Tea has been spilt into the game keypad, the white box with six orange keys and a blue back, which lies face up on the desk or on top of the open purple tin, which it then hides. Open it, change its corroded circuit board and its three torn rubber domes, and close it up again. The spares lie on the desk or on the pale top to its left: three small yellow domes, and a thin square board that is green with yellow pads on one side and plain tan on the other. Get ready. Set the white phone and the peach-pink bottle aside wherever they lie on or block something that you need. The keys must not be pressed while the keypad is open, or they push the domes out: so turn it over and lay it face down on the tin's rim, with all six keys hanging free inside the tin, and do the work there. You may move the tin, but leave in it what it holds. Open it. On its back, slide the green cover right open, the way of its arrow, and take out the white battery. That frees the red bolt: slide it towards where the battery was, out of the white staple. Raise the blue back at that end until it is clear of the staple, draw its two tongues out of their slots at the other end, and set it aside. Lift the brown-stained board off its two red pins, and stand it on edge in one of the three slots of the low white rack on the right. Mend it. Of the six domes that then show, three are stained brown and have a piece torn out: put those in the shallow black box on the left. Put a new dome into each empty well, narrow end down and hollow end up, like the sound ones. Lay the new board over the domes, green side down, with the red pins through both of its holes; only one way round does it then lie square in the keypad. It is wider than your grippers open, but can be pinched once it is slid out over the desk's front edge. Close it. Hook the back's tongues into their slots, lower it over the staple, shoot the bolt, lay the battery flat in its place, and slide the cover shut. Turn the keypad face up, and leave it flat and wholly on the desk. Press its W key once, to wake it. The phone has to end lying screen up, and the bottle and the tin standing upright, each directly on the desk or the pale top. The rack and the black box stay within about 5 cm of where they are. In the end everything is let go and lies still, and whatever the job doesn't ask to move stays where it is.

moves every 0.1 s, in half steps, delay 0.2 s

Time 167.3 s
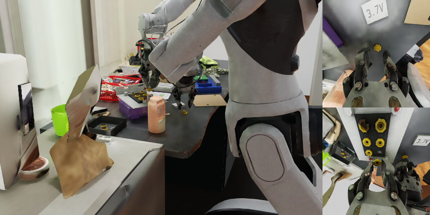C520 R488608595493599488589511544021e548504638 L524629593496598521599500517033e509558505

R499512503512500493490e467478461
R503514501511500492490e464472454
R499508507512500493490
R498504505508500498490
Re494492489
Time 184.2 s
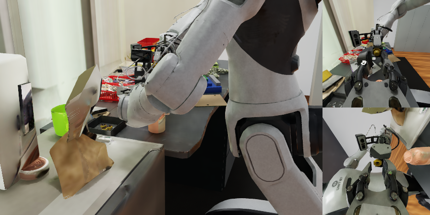C520 R495575561479509403502600509030e566522650 L496578562521470593598499478021e509556439

R500498500499500503486
R500498500498500501492
R500498500500500500492
R500498500500500500492
hold
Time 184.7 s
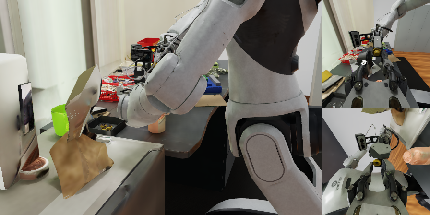C520 R495576561479509403502600509024e566523649 L496577562521470593597499478021e509556439

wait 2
L500500500500500500514
L500500500500500500514
R499500498500500500487 L500502500500500500510
R498500501500500500492
R500502500500500500492
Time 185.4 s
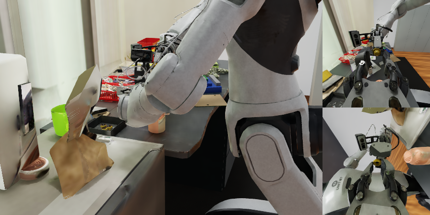C520 R495575561479509403502600508021e566523650 L496578562521470593597500478033e509556439

R500502500500500500492
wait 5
R502500508 L497502490
R505500518 L495504482
R496502530509508488490 L483510464486504496500
R488506536518514474490 L470512448476508493500
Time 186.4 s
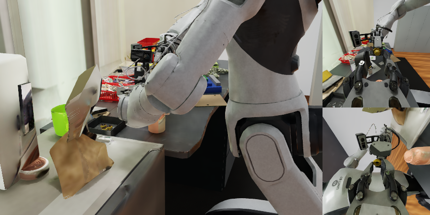C520 R496575562479508403502600508021e566522650 L496578562521469593597499478034e509555438

R488504532517512477490 L460510440476504497500
R486508528515510481490 L462510439477500499500
R486510525513510482490 L467512443478500498500
R486512528515510481490 L469512439479498502500
R486514528515510481490 L470514437478494505500
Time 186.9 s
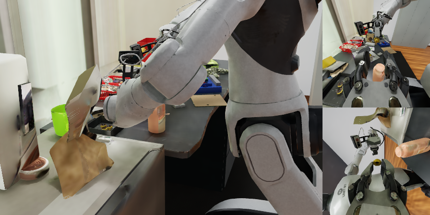C520 R493578569473526407522595520021e570517652 L489582548523487596596490476034e508546429

R483514527514510483490e506494503 L473512437479494502500
R481520533519512481490e505494502 L477512437478492505500
R476524540523514479490 L478512434478492510500
R474524541524514478490 L480510434478488510500
R474526541526514477490 L480510434476484511500
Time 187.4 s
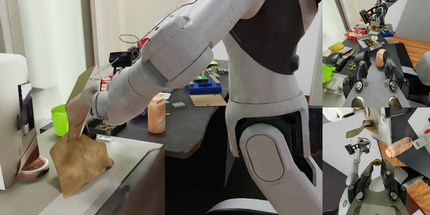C520 R489583576472545415542585531021e570513652 L482585532518507598598489483034e510533419

R474526541528512476490 L488510431475486513500
R473526542527512479490 L491510432475488513500
R473528542528514480490 L491510432476486511500
R474532541531514481490 L492510431477484508500
R475530538531512481490e468498483 L498520437480484502500
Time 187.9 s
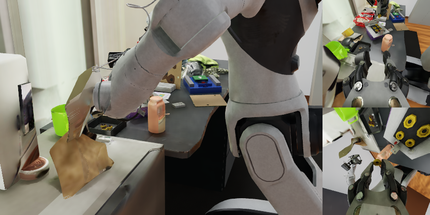C520 R483591587475570433563564543021e564508650 L477588515503529596600498498034e515517411

R475528538531512481490e466502480 L499526444483484498500
R474530537529512482490 L503518469490490499500
R476530536529512482490 L503506489
R476532536532512483490
R480532534531512486490
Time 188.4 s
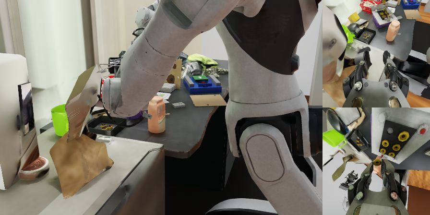C520 R477600598485591461579535550021e554507643 L476592502491541591600500510034e519506408

R488520520518508490490
R491516516516506491490e467484468
R491520521519508490490e462478459
R489516522520506491490
R491512521515504494490
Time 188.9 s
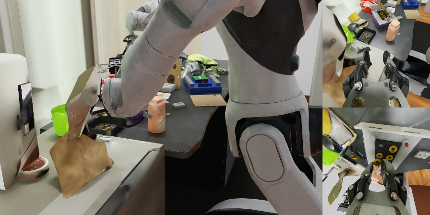C520 R474606602492597479586518549021e545506636 L476592502491541591600500510034e519506408

R494510515512504496490
R497512511512504493490e475484466
R498512508512504493490e471478459
R494508515513504495490
R495508516513504495490
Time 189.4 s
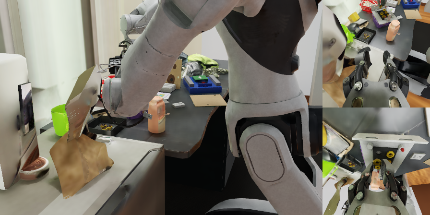C520 R472609605497600491588507547021e539504628 L476592502491541591600500510034e519506408

R497508511512504496490
R500506504505502497490e487488475
R500502504e490486482
R499496510
R498498508
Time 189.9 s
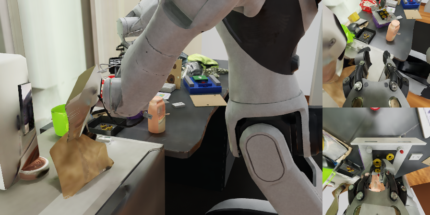C520 R471611606500600498589500545021e535503622 L476592502491541591600500510034e519506408

R500498504
R500498504
hold
hold
hold
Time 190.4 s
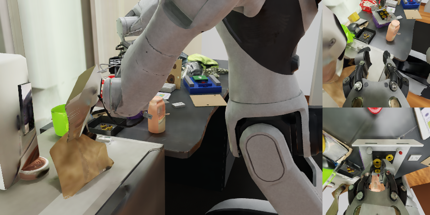C520 R471611607500600499589500545021e534502620 L476592502491541591600500510034e519506408

R503510501
R504518500
R504520500
R502516499e489494479
R500514500e487488473
R498510505
R497510504
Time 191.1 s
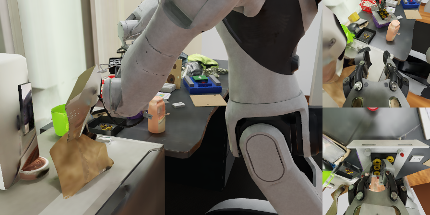C520 R472615607500600498590500544021e533503619 L476592502491541591600500510034e519506408

R499512498
R501510497e492496481
R502510499500502500514e492494481
R502504504502500499511
R498500501501500502507
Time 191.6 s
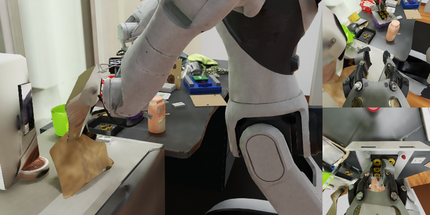C520 R472617607501600499590500544024e532503616 L476592502491541591600500510034e519506408

hold
hold
hold
hold
hold
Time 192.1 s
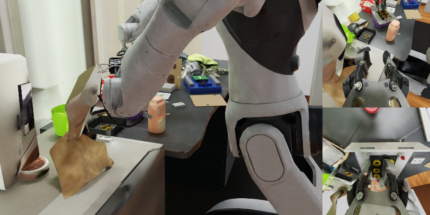C520 R472617607500600499590500544031e532500616 L476592502491541591600500510034e519506408

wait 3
R500486500
R500472500
R519462501501498515492
R540460499502494529492
R568470495501494527494e556426554
R572484495498496526500
R582496501498496522500
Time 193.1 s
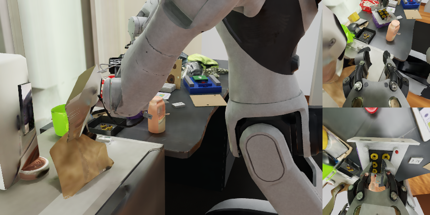C520 R476610607485599500588513546024e538491622 L476592502491541591600500510034e519506408

R582500504497498520500
R578502501495498521500
R577506504494498519500e560506556
R581510506494500519500e560514556
R578510506494500519500
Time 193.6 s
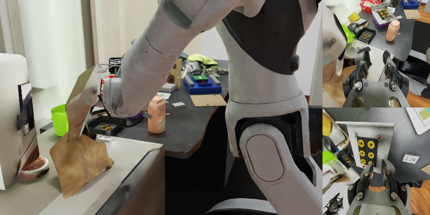C520 R494608607463593497581534548023e552484635 L476592502491541591600500510034e519506408

R581512506492500515500
R577512508492502518500
R576514511493502517500
R579518512492502515500
R580520514492504515500e557536535
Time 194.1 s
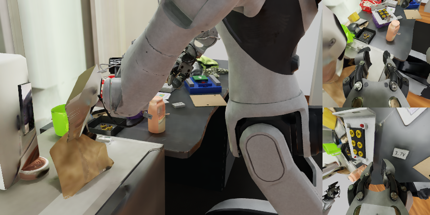C520 R512610609444583492571553546023e566488646 L476592502491541591600500510034e519506408

R581522515491504514500e558540532
R578520515490504515500
R578522517490504515500
R577524520491504514500
R576526523491506514500
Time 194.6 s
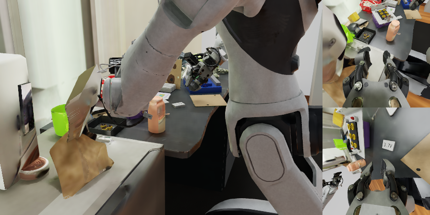C520 R531613612429569485560570539023e581498654 L476592502491541591600500510034e519506408

R577526524491506514500
R577526524491506514500
R575526525491506514500
R573528526490508515500
R572528527490508515500
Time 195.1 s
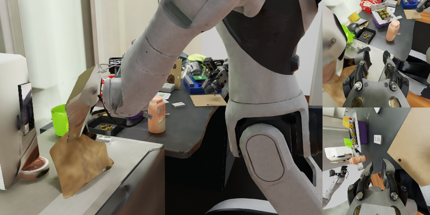C520 R549617616418555482549582530023e599510656 L476592502491541591600500510034e519506408

R571528530490508515500
R570528533491508516500
R569528535492510515500e687546408
R563526545492516518500
R548526538492512515500
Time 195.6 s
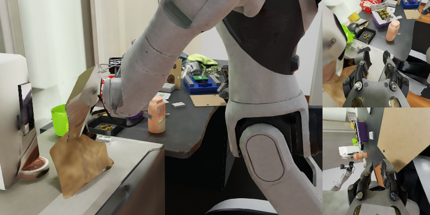C520 R567623622410540481537591518023e631522645 L476592502491541591600500510034e519506408

R536526528495508512500
R530518534496512514500e578568371
R522512529497510511500e543556402
R510514527498510508500
R502516521497508506500
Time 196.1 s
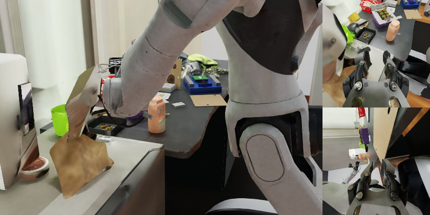C520 R576628627405527484526596509023e653537620 L476592502491541591600500510034e519506408

R500516513495506507500e499546455
R501514511497506506500e495542457
R500512513497506506500
R501510511497504506500
R501514506497504504500e489532472
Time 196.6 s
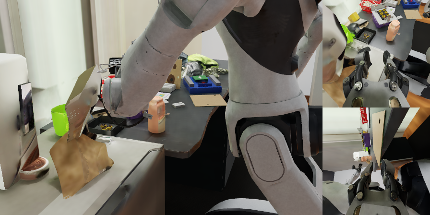C520 R577631631403520489520598503023e654547609 L476592502491541591600500510034e519506408

R501512506497504504500
R501506506
R502504504e497508490
Re500504491
hold
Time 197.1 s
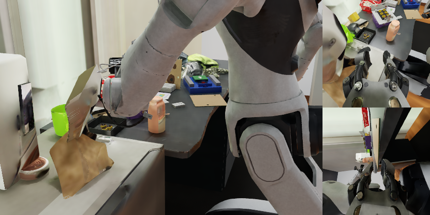C520 R577633632402517490517599502023e652552606 L476592502491541591600500510034e519506408

hold
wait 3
R486502499
R471506497
R461504496e490526469
R460504494e488530461
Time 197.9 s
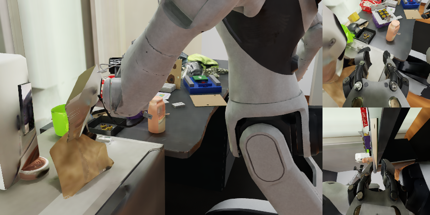C520 R575634632402518490518598502023e652553604 L476592502491541591600500510034e519506408

R474496503501502502478
R488492504501502502478
R498492501499502503490e497510477
R502492499500500504500e494516472
R499452503501500506500
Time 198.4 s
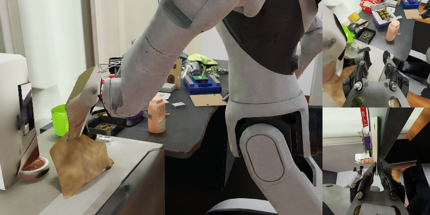C520 R569634631402518490518598501005e651556600 L476592502491541591600500510034e519506408

R500416504500502504500
R503442501e525470475
R504482495e506496481
hold
R498496501
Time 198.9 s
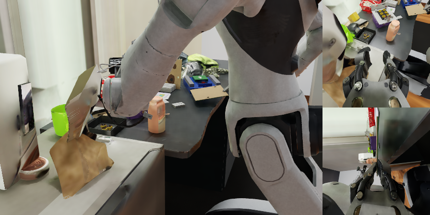C520 R570624631402515490515599501003e654553594 L476592502491541591600500510034e519506408

R498496501
hold
hold
hold
hold
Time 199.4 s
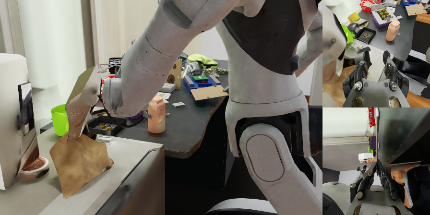C520 R570623631402515491514599501003e654553593 L476592502491541591600500510034e519506408

R472466490499494503498
R446434479498486505498
R426426472499484507498
R419438469500486504498e499502498
R424454468500490504498e492512498
R431462478501492506498
R439470476500492504498
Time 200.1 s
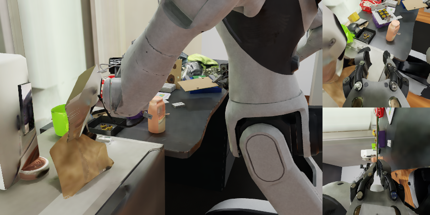C520 R552609625403511480511599501003e655552594 L476592502491541591600500510034e519506408

R437472475500492504498
R433476473498490505498
R434478474498492505498
R433480477500492504498
R432484475500492504498
